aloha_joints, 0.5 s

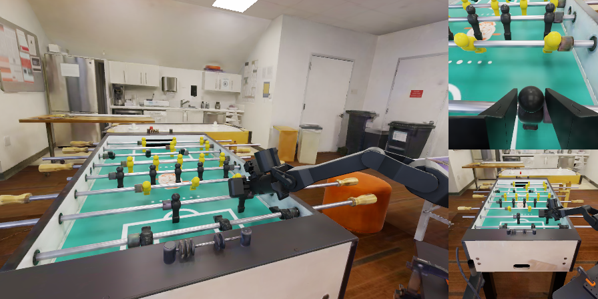R joints -4 155 123 4 19 13, 696 -108 113, 80 -39 -45, -46 -89 -4, 25. Camera 338 507 431, 58 -78 -25, -79 -61 6
[-0.073, 2.708, 2.144, 0.062, 0.338, 0.224, 0.30]

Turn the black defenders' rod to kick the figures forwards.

[-0.070, 2.679, 2.136, -0.029, 0.328, 0.250, 0.23]
